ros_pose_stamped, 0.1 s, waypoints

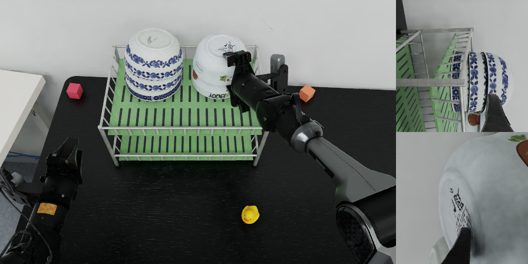R 525 -95 261, 84 34 -42, -39 -15 -91, 75. L 306 238 261, 99 -5 -12, 11 -8 99, 39. Camera -12 -17 859, 52 0 -85, 1 -100 1
right_pose: {position: {x: 0.5250, y: -0.0949, z: 0.2613}, orientation: {x: -0.696, y: 0.474, z: -0.300, w: 0.449}}
right_gripper: {position: 0.0750}
left_pose: {position: {x: 0.3056, y: 0.2377, z: 0.2615}, orientation: {x: 0.562, y: 0.494, z: 0.476, w: 0.463}}
left_gripper: {position: 0.0394}

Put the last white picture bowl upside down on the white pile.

right_pose: {position: {x: 0.5259, y: -0.0938, z: 0.2474}, orientation: {x: -0.697, y: 0.474, z: -0.298, w: 0.448}}
right_gripper: {position: 0.0499}
left_pose: {position: {x: 0.3052, y: 0.2374, z: 0.2615}, orientation: {x: 0.562, y: 0.494, z: 0.476, w: 0.462}}
left_gripper: {position: 0.0398}
